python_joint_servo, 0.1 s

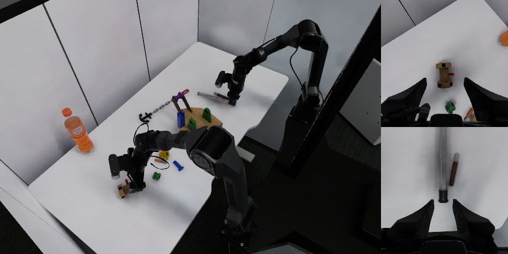R joints 26 103 -55 -17 48 26, 296 -216 64, 11 -16 -98, 19 -97 18, 40. L joints 1 105 -64 29 39 -74, 393 384 90, 28 31 -91, 81 -59 4, 86. Camera -38 620 937, 36 -51 -78, -82 -57 0
right.servo_j([0.456, 1.799, -0.968, -0.296, 0.835, 0.449])
right.gripper.move(0.040)
left.servo_j([0.013, 1.826, -1.122, 0.503, 0.677, -1.287])
left.gripper.move(0.086)

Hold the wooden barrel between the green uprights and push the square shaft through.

right.servo_j([0.453, 1.797, -0.965, -0.291, 0.828, 0.453])
left.servo_j([-0.041, 1.867, -1.137, 0.432, 0.764, -1.358])
left.gripper.move(0.088)
